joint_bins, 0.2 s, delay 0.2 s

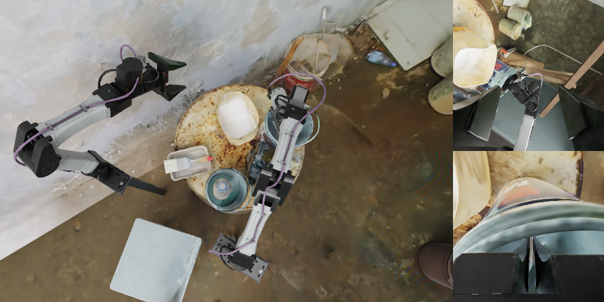R joints 11 145 132 -59 -13 -42, 522 -193 127, 24 27 -93, 81 -58 4, 4. L joints -10 81 56 -1 6 -102, 426 180 328, 85 -26 -45, 49 13 86, 87. Camera 113 -195 1194, 19 12 -98, 51 -86 -1

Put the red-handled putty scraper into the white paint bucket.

128 126 127 128 128 129 98 128 128 128 128 128 128 255
